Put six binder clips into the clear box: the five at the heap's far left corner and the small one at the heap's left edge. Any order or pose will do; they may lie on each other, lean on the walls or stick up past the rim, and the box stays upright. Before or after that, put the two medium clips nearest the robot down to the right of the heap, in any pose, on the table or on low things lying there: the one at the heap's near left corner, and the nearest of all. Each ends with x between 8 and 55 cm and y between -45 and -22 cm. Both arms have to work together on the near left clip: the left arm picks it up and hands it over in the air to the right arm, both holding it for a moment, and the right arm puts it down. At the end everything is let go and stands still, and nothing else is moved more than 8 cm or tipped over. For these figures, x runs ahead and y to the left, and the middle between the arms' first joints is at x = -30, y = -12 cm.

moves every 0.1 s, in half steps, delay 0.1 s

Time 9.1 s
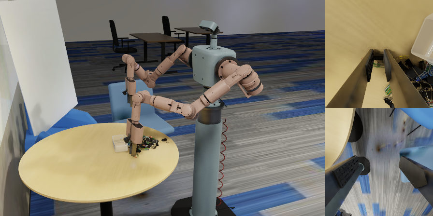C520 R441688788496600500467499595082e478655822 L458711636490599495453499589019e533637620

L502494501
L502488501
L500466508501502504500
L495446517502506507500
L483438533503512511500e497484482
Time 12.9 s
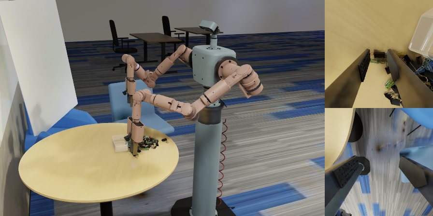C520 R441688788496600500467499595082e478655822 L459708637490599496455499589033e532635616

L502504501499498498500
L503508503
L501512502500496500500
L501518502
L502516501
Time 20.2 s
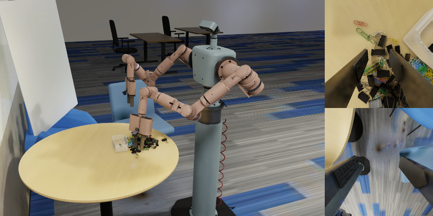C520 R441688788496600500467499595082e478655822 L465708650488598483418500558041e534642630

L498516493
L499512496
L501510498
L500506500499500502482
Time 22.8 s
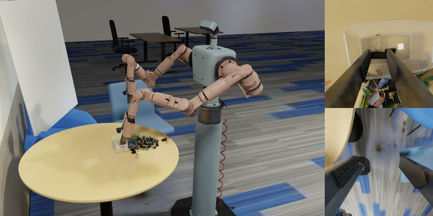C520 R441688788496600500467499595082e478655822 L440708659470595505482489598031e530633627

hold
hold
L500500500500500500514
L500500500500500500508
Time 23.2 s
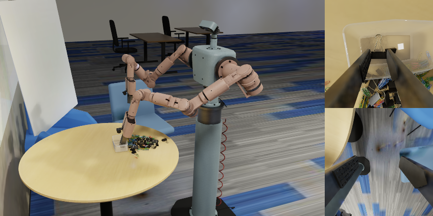C520 R441688788496600500467499595082e478655822 L440708659470595505482489598035e530633627

L499494502
L499488502
L499464502500502500500
L499444504500504500500
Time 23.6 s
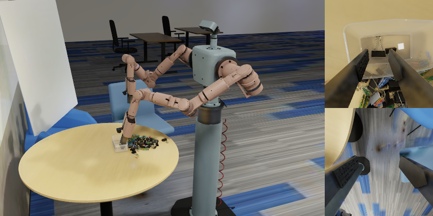C520 R441688788496600500467499595082e478655822 L440706659470595505483490598039e529632626

L507440496498520499500
L518444486495536496500
L531466471491554493500
L541486464488570490500
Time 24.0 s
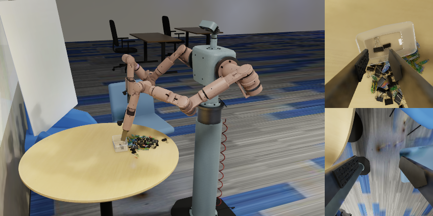C520 R441688788496600500467499595082e478655822 L443695658473596508506494600039e528628622

L547496459488574490500e504494470
L547498457488576490500e504498478
L544506462488570490500
L541512466491564489500
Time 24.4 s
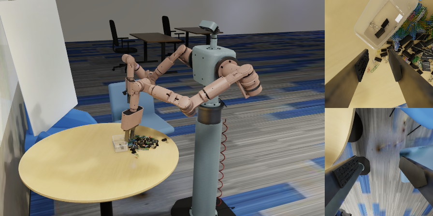C520 R441688788496600500467499595082e478655822 L453695650485598511560500580039e529626616

L527528476494546492500
L516546488495528496500
L507552498496514499500e505528520
L501552504e505530526
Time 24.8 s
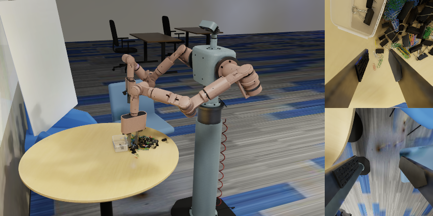C520 R441688788496600500467499595082e478655822 L458701646493599509582501557039e529626614

L500536508
L499518504
L499506502
hold
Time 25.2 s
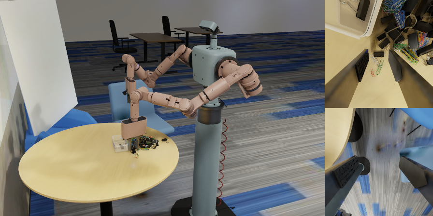C520 R441688788496600500467499595082e478655822 L458708647494599509583500556039e530630617

hold
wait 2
L498504499
L498508499501496498500
L499514502
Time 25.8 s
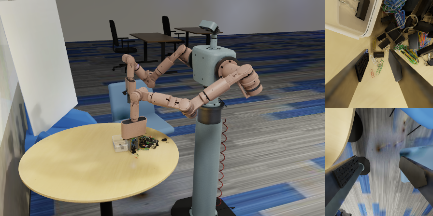C520 R441688788496600500467499595082e478655822 L458709647494599509582500557039e530630618

L499518504
L499514502
L500510500
L499506502500498500478
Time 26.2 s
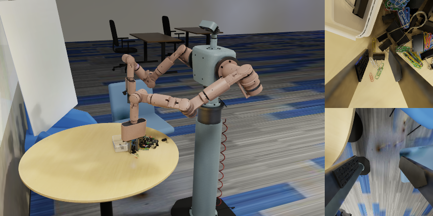C520 R441688788496600500467499595082e478655822 L458711647494599509581500558039e530630619

L499502502500498500478
L500500500500500500492
L500500500500500500494
L500500500500500500494
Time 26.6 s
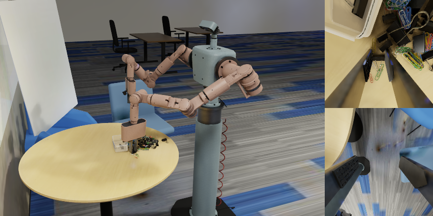C520 R441688788496600500467499595082e478655822 L458712647494599509581500558024e530630619

L500500500500500500494
L501492498500498500504
L502484499
L501460498505486504500
L501440496509470507500
L490438508512452510500
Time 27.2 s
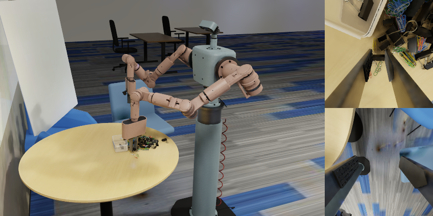C520 R441688788496600500467499595082e478655822 L458706647492599510576500566023e531631617

L477442525515440512500
L455464550517434513500
L439486570517432513500
L433496585517434513500
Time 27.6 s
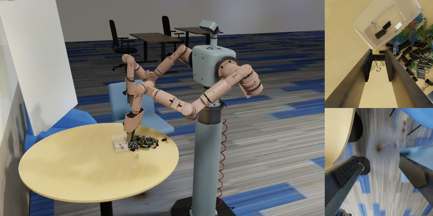C520 R441688788496600500467499595082e478655822 L451696654477596514536495593023e532635617

L431500591517434515500
L443518580513448512500
L455532566510462509500e491488556
L472544542505478504500e492486529
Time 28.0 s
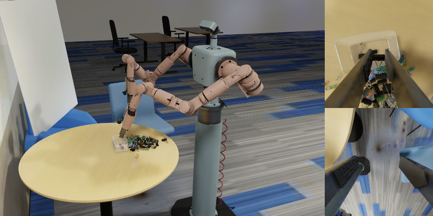C520 R441688788496600500467499595082e478655822 L437698670462592511491484598023e531636632

L488550522500496500500
L495532509
L500520500
L499508502
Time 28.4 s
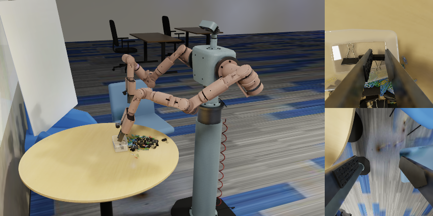C520 R441688788496600500467499595082e478655822 L434706674461591510485483597023e530635636

hold
hold
hold
hold
L500500500500500500514
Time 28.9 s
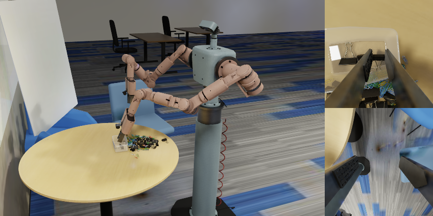C520 R441688788496600500467499595082e478655822 L434707674461592510485483597024e530635636

L500500500500500500508
L501492498
L501482496
L512462487499502498500
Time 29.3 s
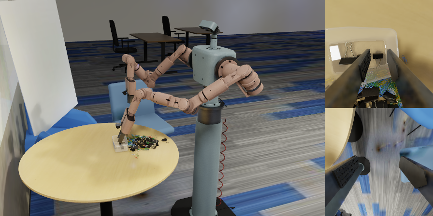C520 R441688788496600500467499595082e478655822 L435706674461592510485483597032e530635636

L521446477497506495500
L543454456491520487500e491474450
L565466439487532478500e491466443
L577484424483538472500
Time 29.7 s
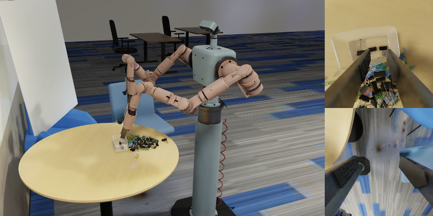C520 R441688788496600500467499595082e478655822 L442697668469595510496489599032e529632629

L584498420481540470500
L566522435486532475500
L544540454488522482500
L521550477492510490500
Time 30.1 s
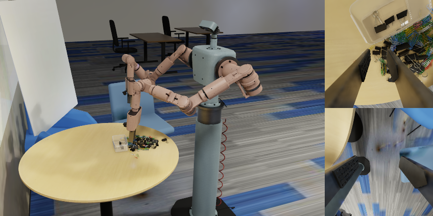C520 R441688788496600500467499595082e478655822 L456699654489599504522499598032e528628622

L504554493
L500538500
L499520502
L499508502
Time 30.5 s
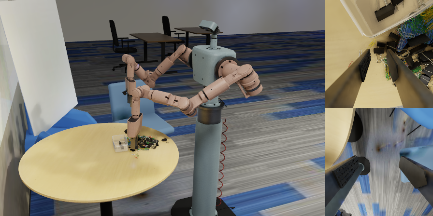C520 R441688788496600500467499595082e478655822 L458707652493600502524499597032e529630623

hold
hold
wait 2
L501504498500502500500
L501508498
